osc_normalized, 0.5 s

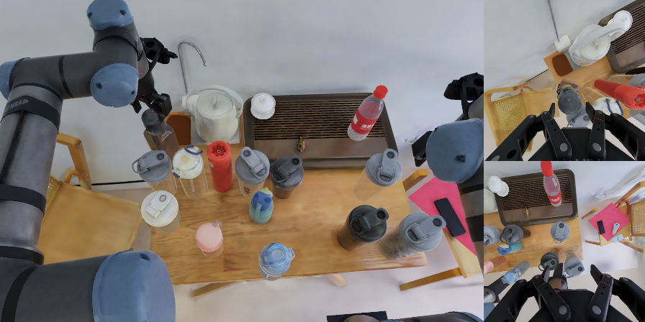R 344 -423 362, 0 1 -100, -14 -99 0, 88. L 583 213 271, -1 0 -100, -46 -89 0, 69. Camera 63 13 997, 45 -3 -89, -7 -100 0

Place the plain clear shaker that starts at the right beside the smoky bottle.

[0.000, 0.000, 0.000, 0.000, 0.000, 0.000, -1.00, 0.002, 0.003, 0.009, 0.000, 0.004, 0.000, -1.00]
